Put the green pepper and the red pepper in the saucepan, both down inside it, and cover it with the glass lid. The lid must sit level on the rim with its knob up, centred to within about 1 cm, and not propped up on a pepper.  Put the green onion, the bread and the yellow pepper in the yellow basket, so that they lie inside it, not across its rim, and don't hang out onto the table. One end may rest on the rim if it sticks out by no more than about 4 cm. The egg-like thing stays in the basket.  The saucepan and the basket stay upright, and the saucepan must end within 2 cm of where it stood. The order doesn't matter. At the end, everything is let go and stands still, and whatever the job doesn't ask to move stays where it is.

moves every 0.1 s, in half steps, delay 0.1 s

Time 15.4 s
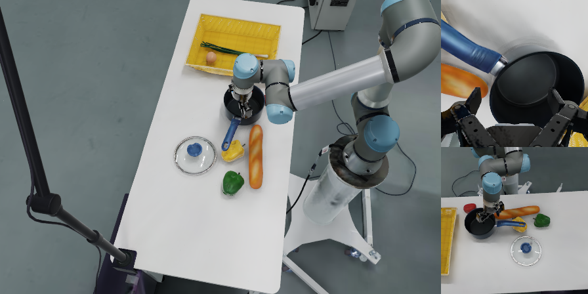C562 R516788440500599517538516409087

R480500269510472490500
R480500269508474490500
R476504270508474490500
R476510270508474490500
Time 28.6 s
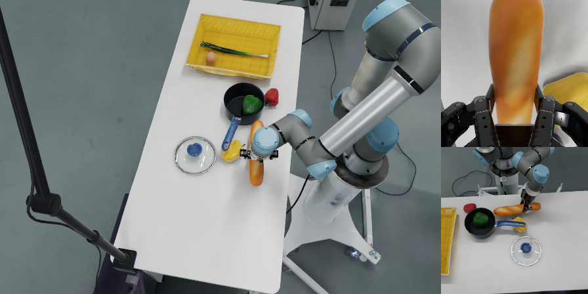C562 R533800398501597526600500496052

R494384573498446500490
R491414629499438502490
R491438673499436502490
R491462701500444502490
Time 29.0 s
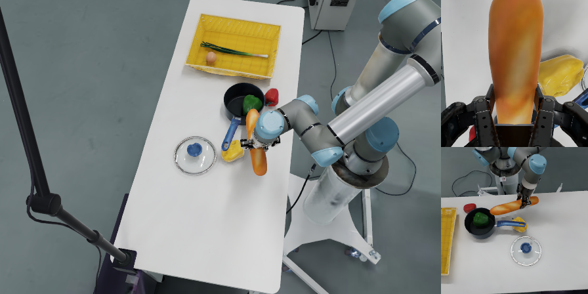C562 R532787408496597525599500517052

R493476717500452502490
R492484724500458502490
R493490727500464502490
R493494729500462500490
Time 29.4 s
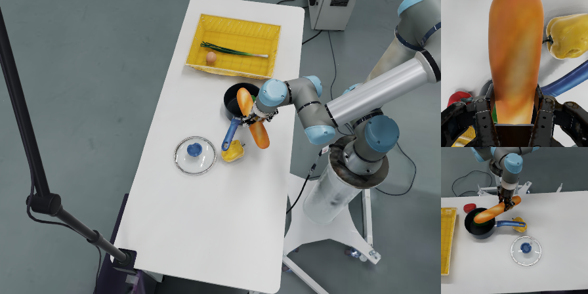C562 R531785434491597523593500536052

R493498729502460500490
R491498730500458502490
R492498732500454502490
R492498732500452502490
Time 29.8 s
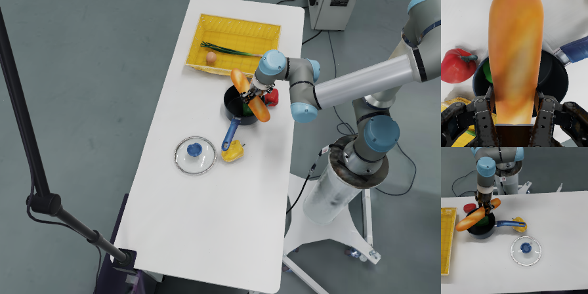C562 R530785458488597522587500549052

R490498732500452502490
R490498732502452501490
R490500734502452501490
R492502734502454501490
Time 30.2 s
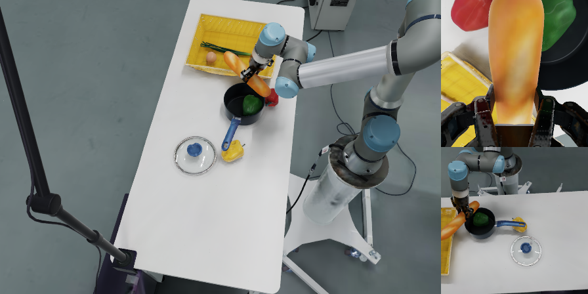C562 R529785489483597518574500567052

R492504734500458502490
R492512734500458502490
R492516732500458502490
R493532729500454500490
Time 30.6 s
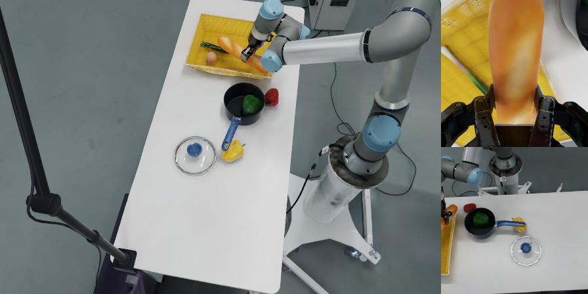C562 R527786517479597515561501579052

R493542727500450500490
R493570709500440500490
R495594690500432502490
R495606641500438502490
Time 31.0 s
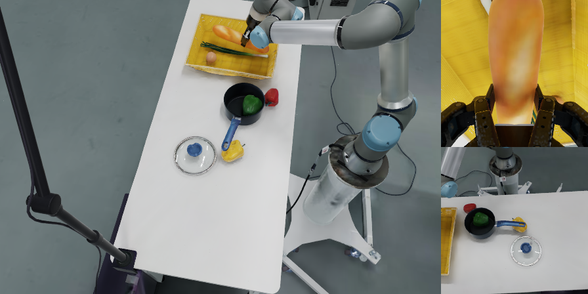C562 R526792543477597510542501591052

R498612597500446502490
R499596558500462502490
R499576531502476501490
R498550517502486500490
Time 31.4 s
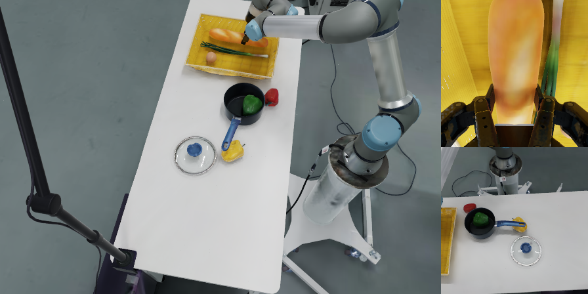C562 R526805554475597505522501598052

R498530509502494500490
R497516505500496500517
R497508503500498500517
R499504502500500502517
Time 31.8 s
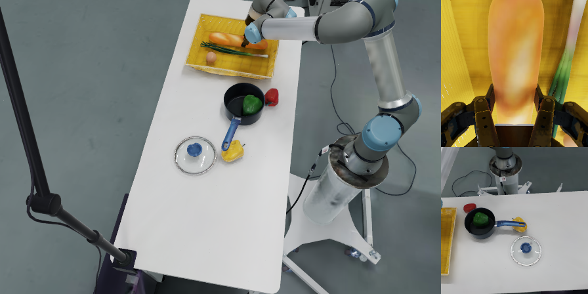C562 R526809555475597504519501598052

R499500502500500502517
R499498502500500502517
hold
hold
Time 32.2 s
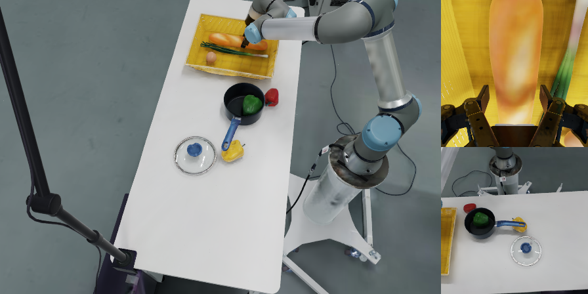C562 R526809555474597504519501598069

hold
hold
R508478492502500500518
R517456484504500499518
R534438445508500498518
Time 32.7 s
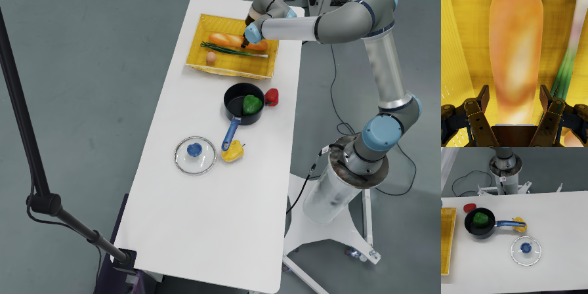C562 R527809555474597504519501598069

R550426406510500498518
R562428367510500498510
R572432340510500498500
R578438322508500498500
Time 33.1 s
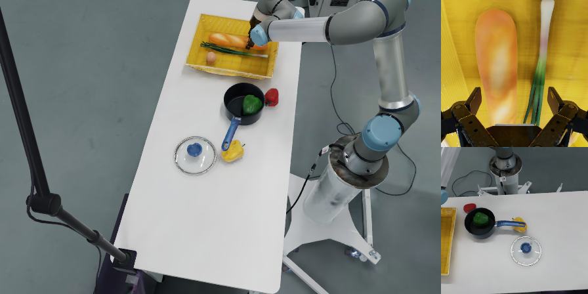C562 R533800543475597508519497598087

R582442311508500498500
R583446306508500498500
R582450305506500499500
R582456303506500499500
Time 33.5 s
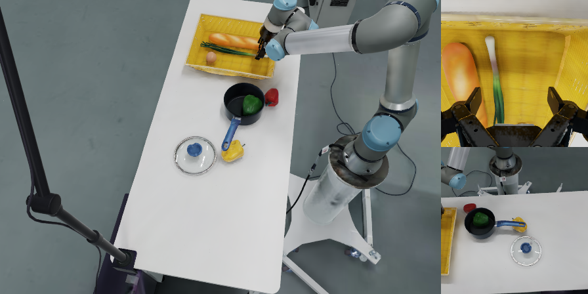C562 R541794523476597510519494598087

R584460302508500500500
R583470300508500500500
R581480301510500500500
R575508308512500499500
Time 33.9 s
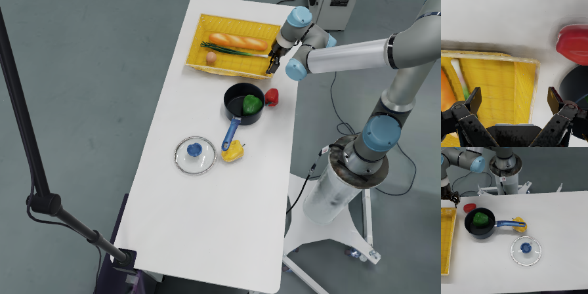C562 R552789496477596514519491598087

R569534318514500497500
R547562364512500497500
R528582407512500497500
R513568448508500500500
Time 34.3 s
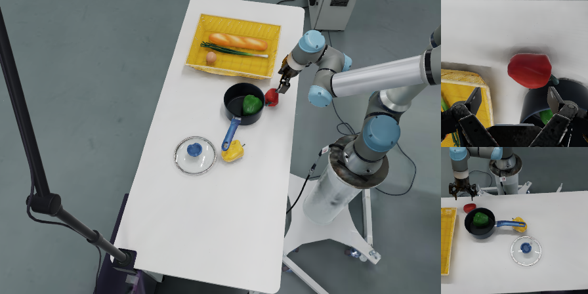C562 R559794476478596518519486597087

R506548474506500501500
R503528487
R501514494
R500506498
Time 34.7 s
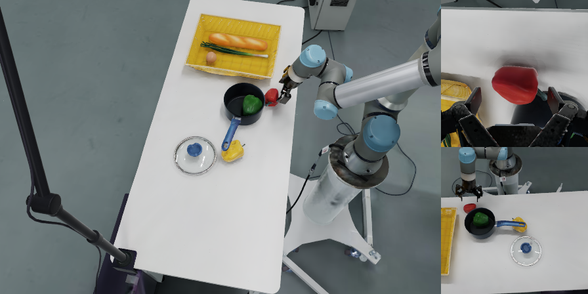C562 R560799473478595521519483597087

hold
hold
hold
hold
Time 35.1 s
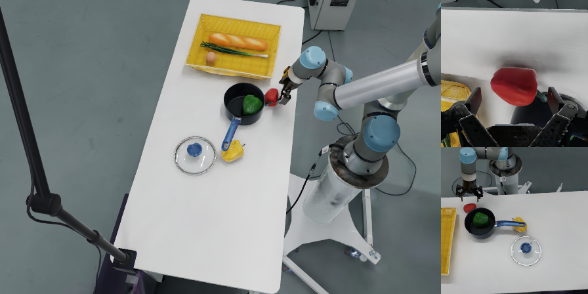C562 R560800473478595521519483597087

hold
R497518505
R492536508
R490546510
R491550512
R490548510
R490546510
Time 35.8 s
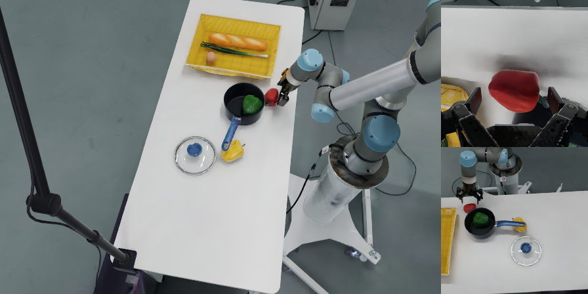C562 R558805474478595521519483597087

R492542510
R492538510
R494530508
R495522505
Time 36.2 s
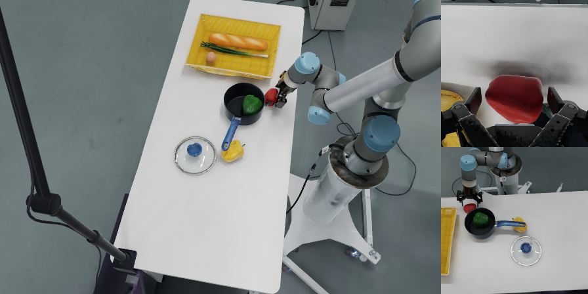C562 R557810475478595521519483597087

R499512502500500500460
R500504500500500500460
R500500500500500500460
hold
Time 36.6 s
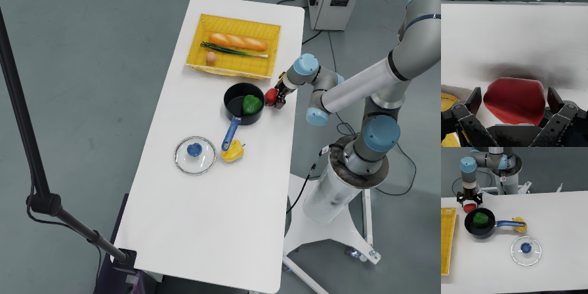C562 R557812475478595521519483597078

R502498500500500500460
R502498500500500498460
R502498500500500498460
R502498500500500500460
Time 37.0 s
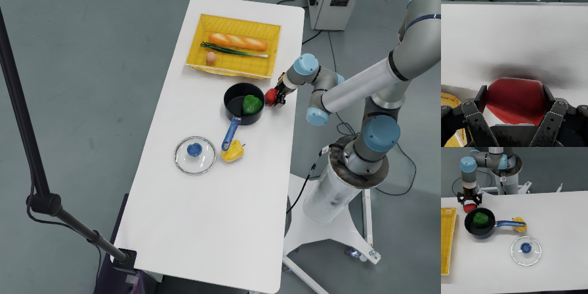C562 R557811475478595521519483597073

hold
hold
hold
R501472498
R503446495
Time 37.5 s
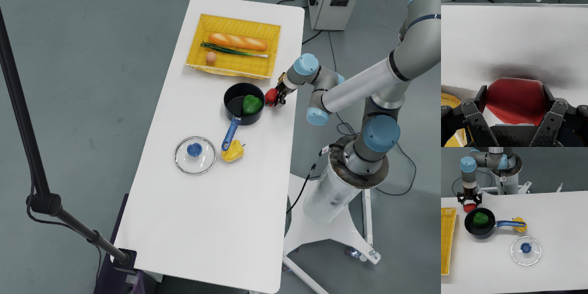C562 R557811475478595521519483597073

R508418490
R507396488
R509380488
R509370488500498500490
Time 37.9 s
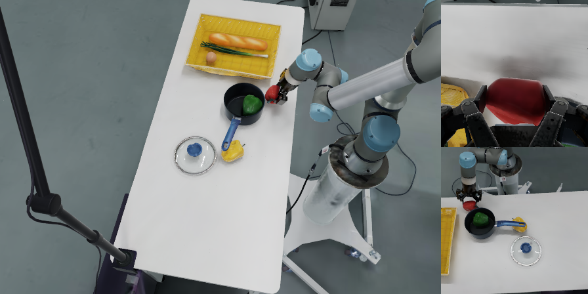C562 R558801474478595521519483597073

R470374486500492500490
R432380483500486500490
R380412476500484500490
R338440472500482500490
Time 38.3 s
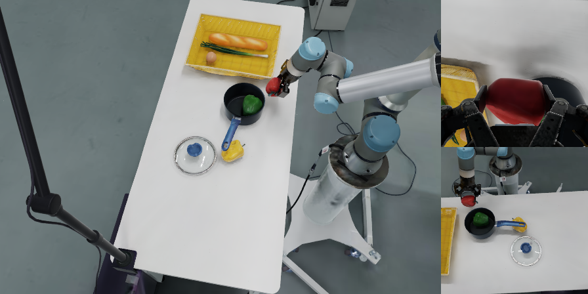C562 R554786472477595520515483597073

R310474468500484500490
R295498465500484498490
R312526467500484498490
R333546471500482500490
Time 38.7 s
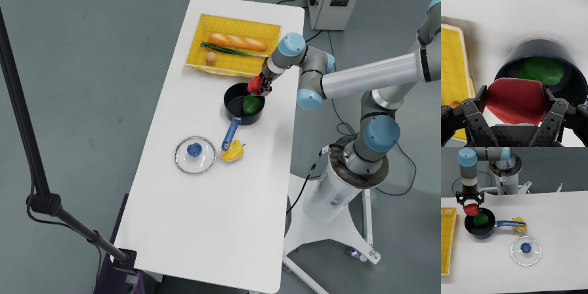C562 R531783469476595519508483598073

R382568480500486500490
R425582486500490500490
R459592491
R479598497
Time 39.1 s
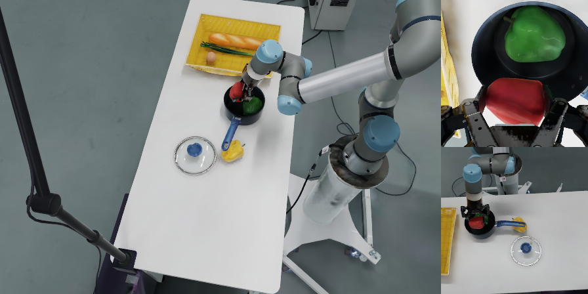C562 R518791466475595517503483598073

R491600498
R498598499
R500584498
R501570498
